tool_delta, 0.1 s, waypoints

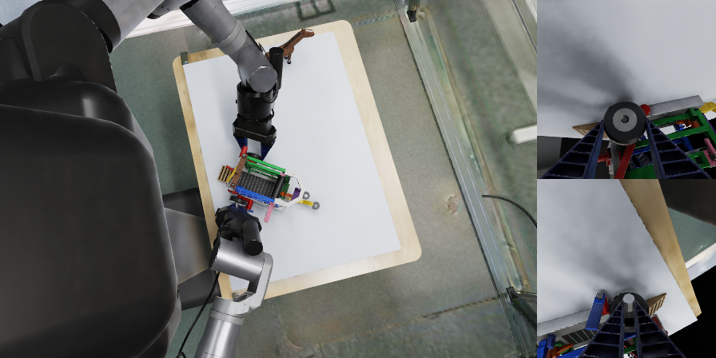R -91 959 80, -15 90 40, -90 -30 32, 13. L -41 961 233, -1 85 -52, 92 -19 -33, 52. Camera 995, 0 99 17, 100 0 0

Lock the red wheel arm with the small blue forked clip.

R500500500501500500487 L496501503500500500460
